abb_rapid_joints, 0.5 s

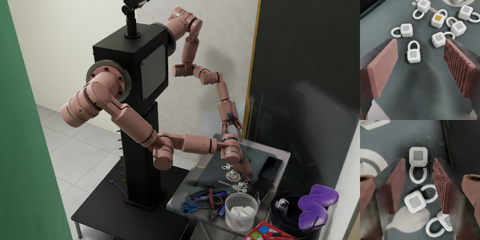R joints -48 105 89 -41 17 60 -47, 523 3 29, 19 40 -90, 91 -42 0, 27. L joints -73 -90 129 -126 6 63 5, 419 191 76, 46 -50 -73, -79 -61 -8, 46. Torso joints 20. Base. Camera 687 -1160 1124, -32 76 -57, 92 38 0
T_ROB_R: MoveAbsJ [-48.4,105.3,88.7,-40.6,16.6,60.4,-46.9], vmax, fine, tool0;
T_ROB_R: g_MoveTo 26.6;
T_ROB_L: MoveAbsJ [-73.2,-90.1,128.6,-125.9,5.8,62.6,5.0], vmax, fine, tool0;
T_ROB_L: g_MoveTo 45.6;
Set_torso [20.5];
Set_base [0.0,0.0,0.0];

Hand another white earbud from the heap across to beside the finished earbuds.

T_ROB_R: MoveAbsJ [-49.2,105.2,87.9,-44.4,16.6,63.3,-45.7], vmax, fine, tool0;
T_ROB_R: g_MoveTo 26.3;
T_ROB_L: MoveAbsJ [-70.4,-88.8,126.1,-126.0,3.5,58.3,4.6], vmax, fine, tool0;
T_ROB_L: g_MoveTo 46.1;
Set_base [0.0,0.1,0.0];
